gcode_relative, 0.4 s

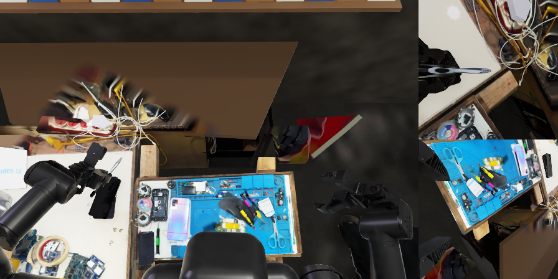R 349 -362 156, 28 58 -77, 90 -43 0, 94. L 433 407 95, 34 -16 -93, -52 -85 -4, 10. Camera 51 28 1289, 41 -1 -91, -1 -100 1

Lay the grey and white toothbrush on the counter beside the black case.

T1 G91 G1 X0.0 Y0.0 Z0.0 A0.0 B0.0 C0.0 S94.3
T2 G91 G1 X-46.5 Y113.4 Z8.3 A-2.7 B-1.0 C11.8 S0.0
